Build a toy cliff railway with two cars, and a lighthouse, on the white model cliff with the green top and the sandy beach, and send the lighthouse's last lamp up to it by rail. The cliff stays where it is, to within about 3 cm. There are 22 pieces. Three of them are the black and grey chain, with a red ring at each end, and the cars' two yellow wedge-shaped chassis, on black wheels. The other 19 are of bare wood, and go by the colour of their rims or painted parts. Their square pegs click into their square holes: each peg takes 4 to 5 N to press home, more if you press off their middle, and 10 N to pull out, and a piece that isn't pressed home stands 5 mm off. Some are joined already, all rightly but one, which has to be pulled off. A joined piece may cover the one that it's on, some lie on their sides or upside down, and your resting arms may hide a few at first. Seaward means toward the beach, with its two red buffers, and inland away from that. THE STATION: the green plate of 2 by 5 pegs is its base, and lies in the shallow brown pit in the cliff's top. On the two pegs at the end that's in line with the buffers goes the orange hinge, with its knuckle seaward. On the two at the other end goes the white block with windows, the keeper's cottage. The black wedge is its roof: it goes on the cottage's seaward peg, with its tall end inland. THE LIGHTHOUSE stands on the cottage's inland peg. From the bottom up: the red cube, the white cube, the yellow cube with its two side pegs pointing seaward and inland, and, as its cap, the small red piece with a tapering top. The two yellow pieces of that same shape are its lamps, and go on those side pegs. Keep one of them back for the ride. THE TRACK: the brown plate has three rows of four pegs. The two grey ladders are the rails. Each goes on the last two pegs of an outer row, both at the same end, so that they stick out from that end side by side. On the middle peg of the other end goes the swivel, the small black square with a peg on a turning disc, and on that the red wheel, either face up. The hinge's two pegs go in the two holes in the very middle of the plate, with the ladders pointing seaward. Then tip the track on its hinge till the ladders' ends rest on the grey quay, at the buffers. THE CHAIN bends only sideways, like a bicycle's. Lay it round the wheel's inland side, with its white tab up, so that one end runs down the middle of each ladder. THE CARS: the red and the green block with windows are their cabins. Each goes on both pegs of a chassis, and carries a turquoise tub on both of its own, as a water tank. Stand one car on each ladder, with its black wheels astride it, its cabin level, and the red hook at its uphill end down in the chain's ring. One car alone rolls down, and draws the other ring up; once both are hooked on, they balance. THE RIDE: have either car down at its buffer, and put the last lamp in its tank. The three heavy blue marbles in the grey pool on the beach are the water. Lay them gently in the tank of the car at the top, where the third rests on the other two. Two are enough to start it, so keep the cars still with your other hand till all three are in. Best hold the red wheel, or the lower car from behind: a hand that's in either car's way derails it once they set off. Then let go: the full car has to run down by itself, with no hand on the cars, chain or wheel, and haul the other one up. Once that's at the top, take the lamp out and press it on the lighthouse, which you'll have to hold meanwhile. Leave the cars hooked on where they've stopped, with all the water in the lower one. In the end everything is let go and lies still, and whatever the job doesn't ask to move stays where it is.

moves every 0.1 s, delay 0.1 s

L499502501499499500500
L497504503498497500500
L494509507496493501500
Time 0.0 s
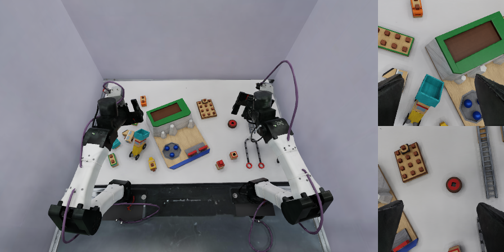C559 R565666378502550586597519487090 L438669374511548587598478500090

L491514510494489501500
L486518515491483502500
L483520517490480502500
L481519520490477502500
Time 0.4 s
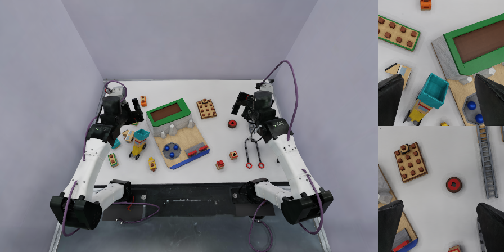C559 R565666378502550586597519487090 L436676377503556583597480510090

L479514521491475501500
L479511521492475500500
L479511521492474500500
L478513520492474499500
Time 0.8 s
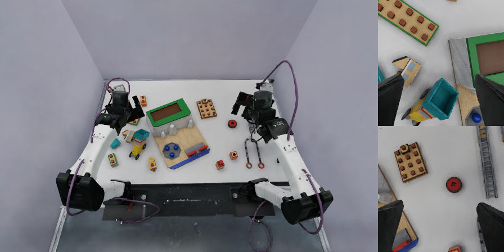C559 R565666378502550586597519487090 L431685383485567573593485532090

L477514519491474499500
L476515519491473498500
L475515518491473498500
L475516518491473497500
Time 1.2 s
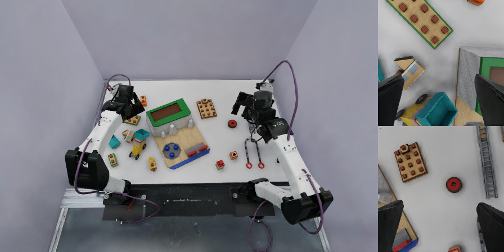C559 R565666378502550586597519487090 L428692388474575561586489550090

L476517516490473497500
L477517516490473496500
L477518515490473495500
L477519513490473495500
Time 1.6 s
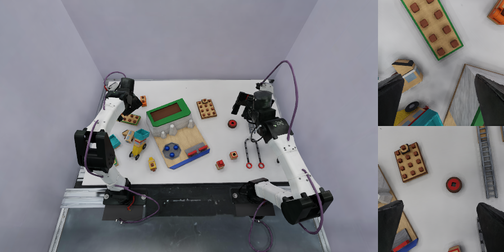C559 R565666378502550586597519487090 L422699395464582545571492570090

L477519511490474494500
L483512505493481496500
L486510503494483496500
L489508501494485496500
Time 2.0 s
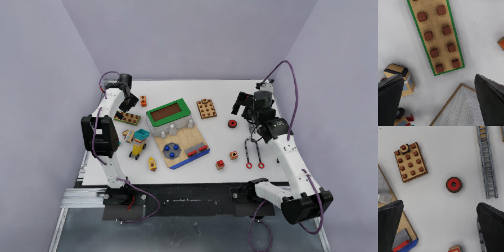C559 R565666378502550586597519487090 L416707401461588527551496586090

L490507506495485496500
L491507504495488496500
L493508500495489496500
L495505499495491496500
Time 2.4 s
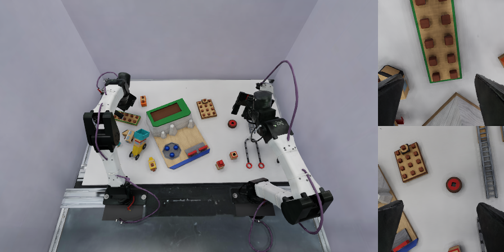C559 R565666378502550586597519487090 L413711403461590519540498591090

L495502501496492496500
L495503501496492497500
L495503499496493497500
L495503498496493497500
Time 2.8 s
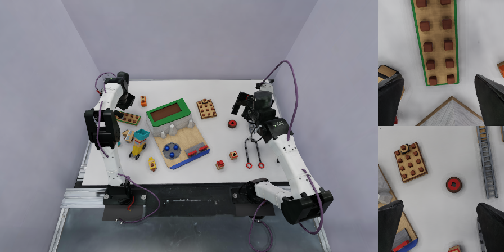C559 R565666378502550586597519487090 L412712405463592514534499594090

L496503499497494497500
L496501498497495498500
L498499497497496499500
L498498497498497499500
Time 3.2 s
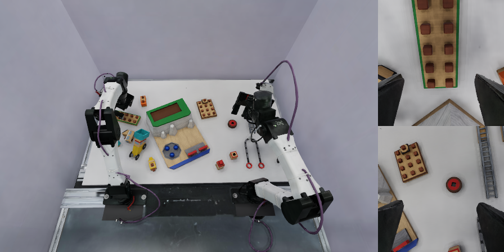C559 R565666378502550586597519487090 L411714405464593511530500595090

L499497497
L499497497
L498497497
L498497497
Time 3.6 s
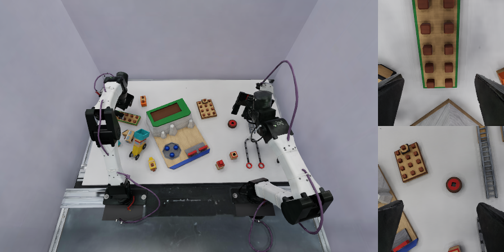C559 R565666378502550586597519487090 L411714406464593511529500596090

L498497497
L498497497
L498497497
L498498497
L499499497
L500501498
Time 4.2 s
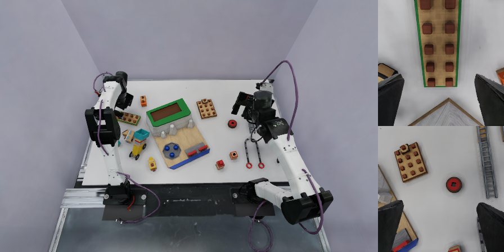C559 R565666378502550586597519487090 L411713405464593510528501596090

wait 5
L500502501
L500504501
L499509502
L498514503
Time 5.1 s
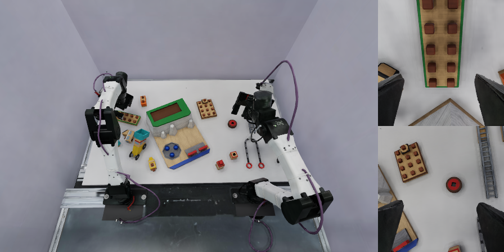C559 R565666378502550586597519487090 L411714405464593508527502596090

L497521504502499500500
L496527505
L496529503
L496526504
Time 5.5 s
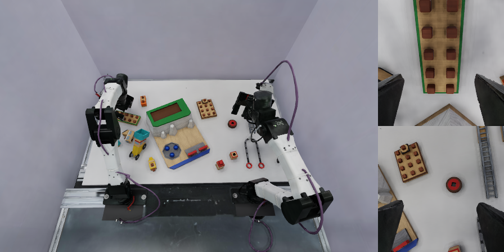C559 R565666378502550586597519487090 L410718405464593508527502596090

L498519504
L498517502
L498516501
L498517500
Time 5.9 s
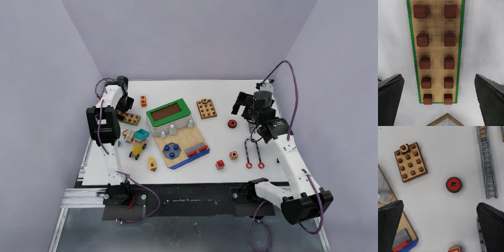C559 R565666378502550586597519487090 L409722406464593509526501596090

L499515499
L499515499
L499515499
L499515498
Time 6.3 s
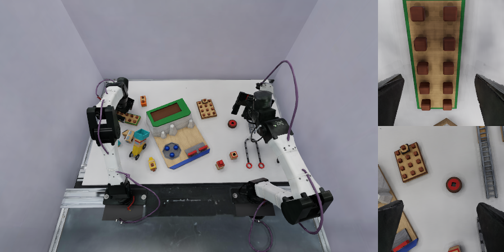C559 R565666378502550586597519487090 L409725407464593510526500597090

L499514498
L499513498
L498511498
L499510497
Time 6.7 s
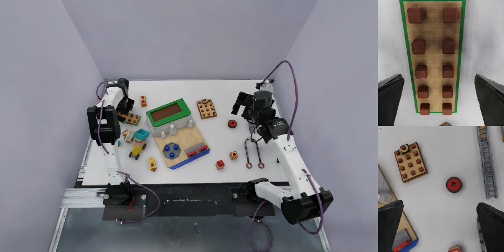C559 R565666378502550586597519487090 L409726407464593510526499597090

L499509497
L499509496
L499508496
L499508496
L499508496
L499508496
L500508496
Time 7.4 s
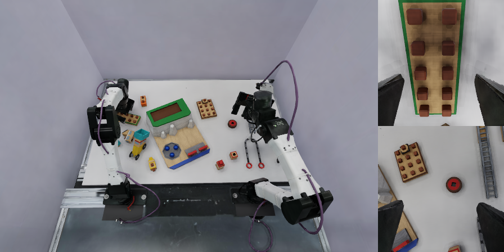C559 R565666378502550586597519487090 L409727407464593510526499597090

L500506497
L500503499
hold
hold
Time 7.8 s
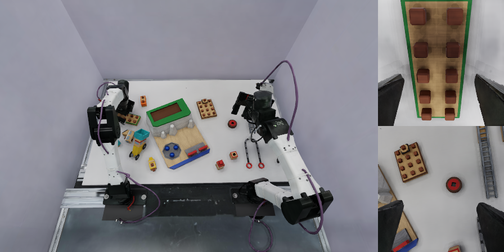C559 R565666378502550586597519487090 L409729406464593509526500597090

hold
hold
hold
hold
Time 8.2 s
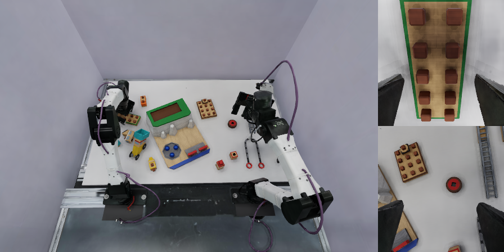C559 R565667378502550586597519487090 L409729406464593509526500597090

hold
hold
L500499500500501500460
L500499500500501500460
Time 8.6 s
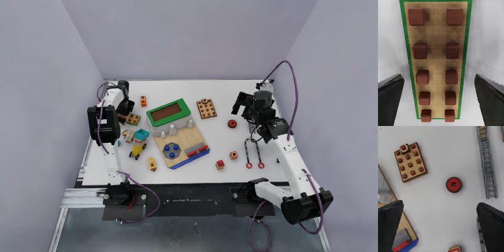C559 R565667378502550586597519487090 L409729406464593509526500597085

L500499500500500500470
L500499500500500500488
L500498500500500500488
L500499500500500500488
L500495500
L500492500
L500483501
L500474500
L500462500
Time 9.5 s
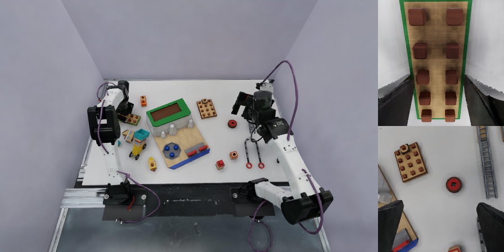C559 R565667378502551586597519487090 L409729406464593509526501596063

L499452502501502500490
L499448498501506500490
L500448493501510500490
L500451486501516500490
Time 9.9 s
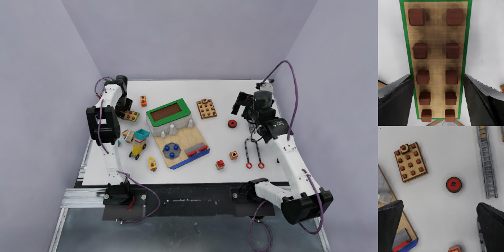C559 R565667378502551586597519487090 L409722407465593509528501596063

L500448484502521500490
L500447484503525500490
L500452481503527501490
L501459480501529501490
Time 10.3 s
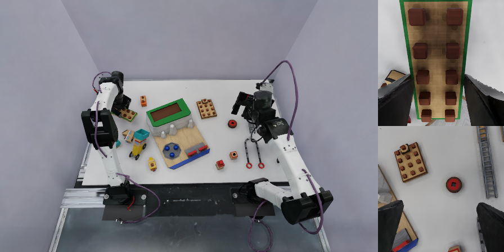C559 R565667378502551586597519487090 L409710403468593515545501589063

L502463481501530500490
L502462485502531500490
L502461485503531500490
L502460484503531500490
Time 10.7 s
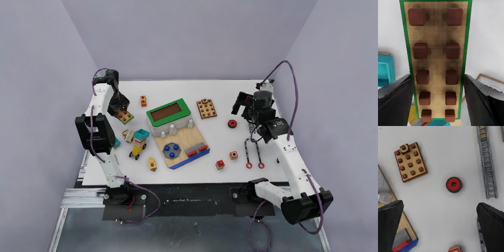C559 R565667378502551586597519487090 L409703397474594522567502574063

L502460482503531500490
L503461481503531500490
L503462479502531500490
L504463479502531500490
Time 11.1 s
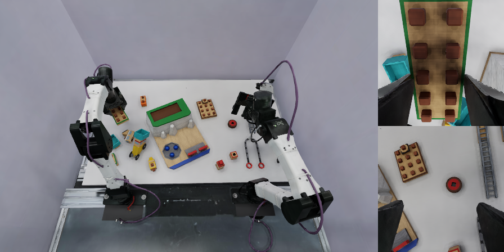C559 R565667378502551586597519487090 L408694393481594529585501553063

L505463479502531500490
L507465482502532499490
L510464486503532499490
L515467494505532499490
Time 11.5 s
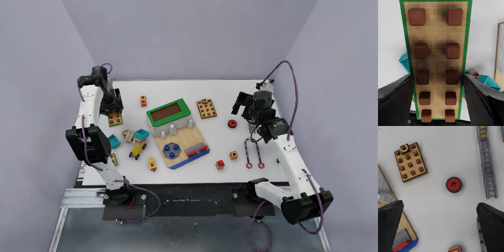C559 R565667378502551586597519487090 L409689387490595530596501528063

L521472500506532499490
L528479506506532499490
L533484512506532499490
L539488517506532498490
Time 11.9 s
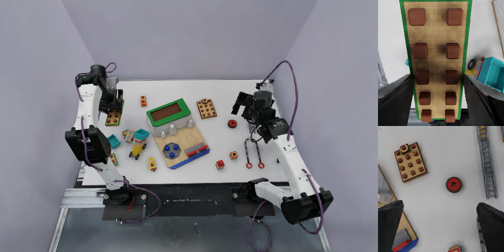C559 R565667378502551586597519487090 L411686386499595531600500505063

L540492520505532498490
L538498521504531498490
L537501521503531498490
L538501520503531497490
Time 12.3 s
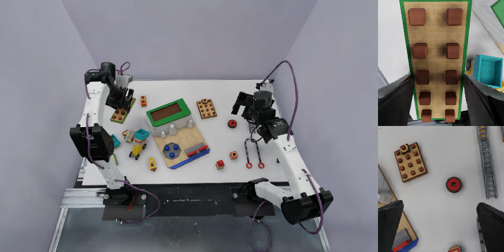C559 R565667378502551586597519487090 L422686391509594531596500472063

L538498521504531497490
L539498520504531497490
L540498519503531497490
L540499518503531497490
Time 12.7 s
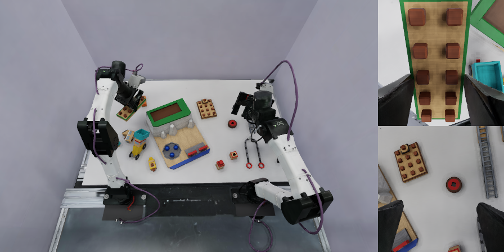C559 R565667378502551586597519487090 L429689396517594528587500450063

L539499517502530496490
L531497511502523496490
L528496508501521496490
L525495505501519496490
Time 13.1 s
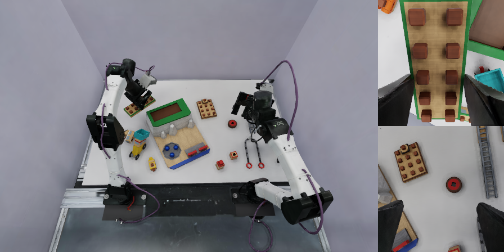C559 R565667378502551586597519487090 L439692402524594523569499428063

L526493506502518496490
L524494504501515496490
L523495502501513496490
L521494502501512496490
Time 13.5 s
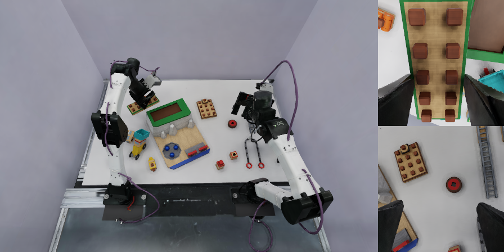C559 R565667378502551586597519487090 L442693405527594520559500420063

L519494502501511496490
L520494502501511496490
L518494501501509496490
L518494500500508496490
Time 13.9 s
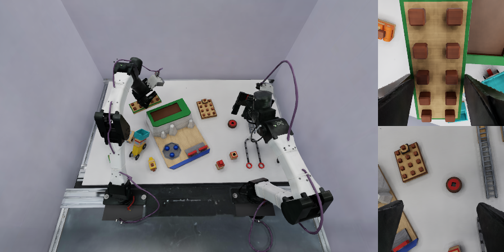C559 R565667378502551586597519487090 L445694406529594517552500414063

L517493500500508496490
L516492499500506496490
L514493497500505496490
L513493495500504496490
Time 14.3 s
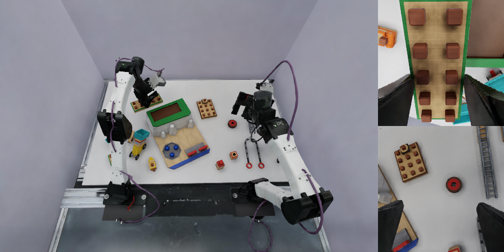C559 R565667378502551586597519487090 L446694407529594516548500412063

L512492496500503495490
L512492496501503495490
L512492496501503495490
L512492497501502496490
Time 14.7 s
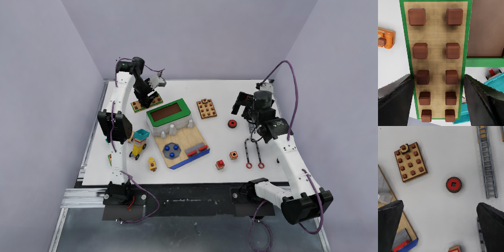C559 R565667378502551586597519487090 L447694407530594515547499412063

L512491497501502496490
L512491498501502496490
L512491498501502496490
L512490498501502496490
L512491498501502496490
L512491498501502496490
L512492498501502496490
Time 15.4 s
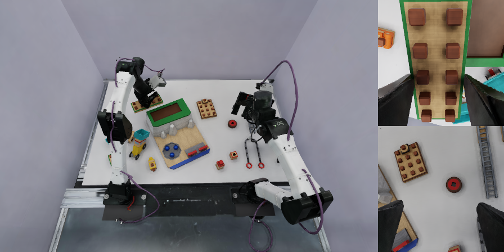C559 R565667378502551586597519487090 L447694407530594515547499412063

L512492498501502496490
L512492498501502496490
L512492498501502496490
L512492498501502496490
L511492498501502496490
L508493498501501497490
L504495498
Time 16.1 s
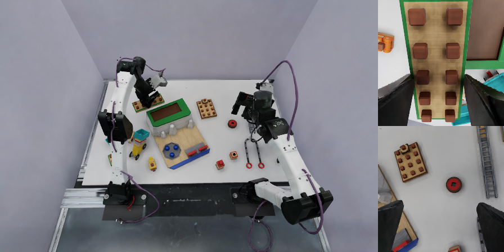C559 R565667378502551586597519487090 L449693407532594515545499411063

L501497499
L500497499
L500497499
L500497499
L502498498
L504499498
L512502496
L518505494
L527507492502499499490
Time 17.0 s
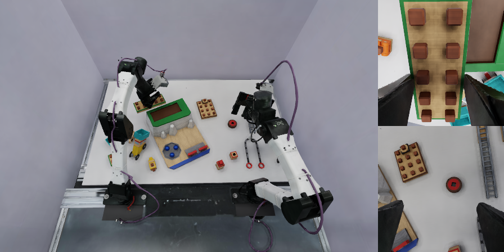C559 R565667378502551586597519487090 L451695406533594513544497410063

L531502493505498498490
L531496495508497498490
L528492500509496498490
L522493502509496499490
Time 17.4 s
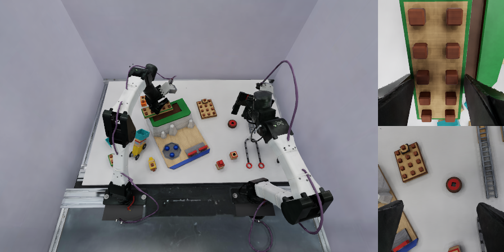C559 R565667378502551586597519487090 L461700401533594509542494409063

L512494504507495499490
L508495503506495500490
L505493504506495500490
L505492503506496501490
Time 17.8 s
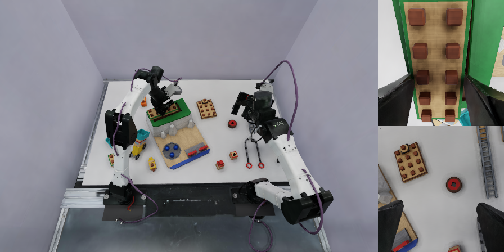C559 R565667378502551586597519487090 L467702401535593511542495410063

L505493501506497501490
L506494500505497501490
L503494500505497501490
L504494500504497501490
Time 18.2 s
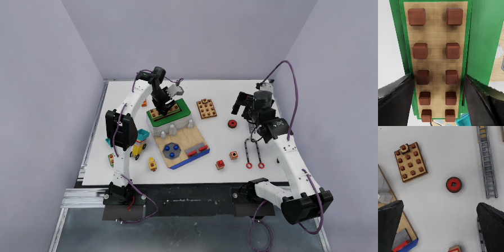C559 R565667378502551586597519487090 L469702400534593513543497410063

L505495500504497500490
L504495500504497500490
L502495501504497500490
L501494501503497500490
